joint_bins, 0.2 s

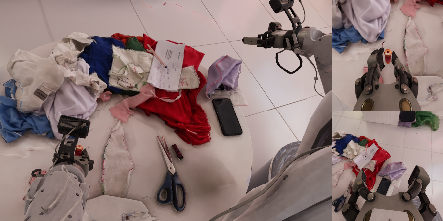R joints -90 -80 93 -126 -77 -4 64, 453 -242 298, 79 13 -60, 16 -99 -1, 121. L joints 80 -26 -38 -86 40 -6 3, 349 342 78, 60 -37 -71, -53 -85 0, 18. Camera 62 462 822, 36 -46 -81, -44 -85 28

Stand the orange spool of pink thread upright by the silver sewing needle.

128 128 128 128 128 128 128 255 133 116 128 151 138 121 169 9
